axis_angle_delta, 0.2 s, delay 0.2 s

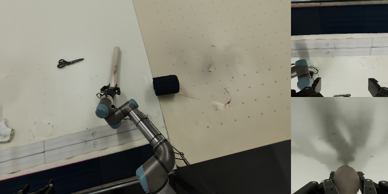R 901 122 30, 76 -20 -62, 29 96 4, 45. L 369 408 431, 48 -2 -88, -1 100 -3, 87. Camera 424 -1 1175, 29 -8 -95, -18 -98 3

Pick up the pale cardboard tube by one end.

right position: -0.2 0.1 -0.6; rotation: -0.98 0.21 0.02 2.4; gripper: 7.6
